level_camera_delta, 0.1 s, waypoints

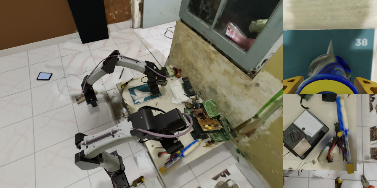R 125 621 247, 45 86 23, 46 -1 -89, 94. L 97 900 711, 17 98 7, 31 1 -95, 49. Camera 938, 0 80 60, 100 0 0

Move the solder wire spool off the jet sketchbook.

R500500500 L501467500499499499489
